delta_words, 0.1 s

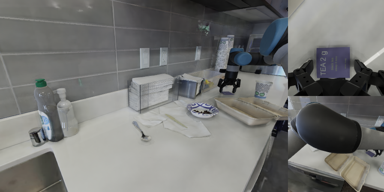R 608 330 958, 0 100 0, 100 0 0, 85. Camera 341, 0 35 94, 100 0 0

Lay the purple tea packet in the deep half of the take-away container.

R close 29
